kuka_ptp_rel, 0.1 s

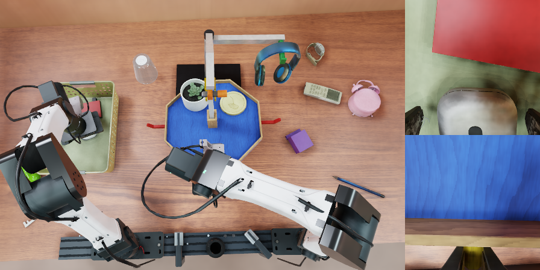R joints 63 97 73 -66 6 62, 156 6 111, 10 -6 -99, 0 -100 6, 14. L joints 24 111 69 -38 1 4, 345 405 22, 16 6 -99, 34 -94 -1, 80. Camera 33 31 895, 32 0 -95, -2 -100 -1

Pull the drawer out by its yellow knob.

R: PTP_REL {A1 1.16, A2 -0.30, A3 -0.14, A4 -0.30, A5 -0.03, A6 1.18}
R: GRIP(0.0)
L: GRIP(79.7)
